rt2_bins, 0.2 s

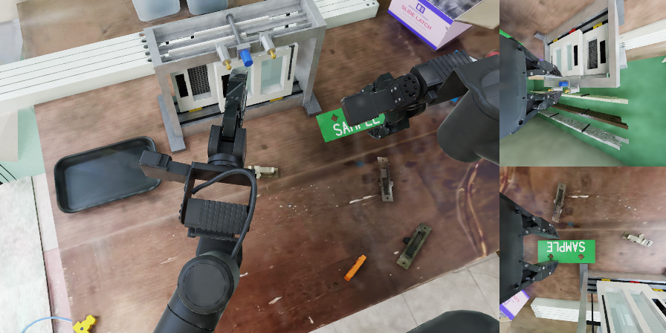R 513 -341 93, 36 0 -93, 93 0 36, 58. L 569 -81 239, 89 -46 0, 0 0 100, 36. Camera 155 50 783, 42 -15 -89, -34 -94 0

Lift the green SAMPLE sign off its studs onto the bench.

0 127 118 121 129 143 128 216 128 127 128 127 128 128 171
